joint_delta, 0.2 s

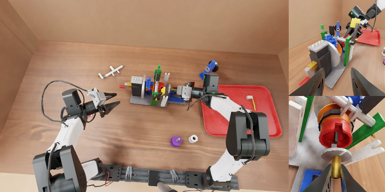R joints 4 112 62 -2 -56 -82, 419 -87 98, 30 85 -44, 85 -3 53, 14. L joints 20 81 34 3 78 43, 310 195 182, 50 -86 -13, -86 -50 2, 40. Camera 36 57 868, 40 1 -92, 7 -100 2

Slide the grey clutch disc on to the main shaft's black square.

R511506500515504518486 L500500500500500500501
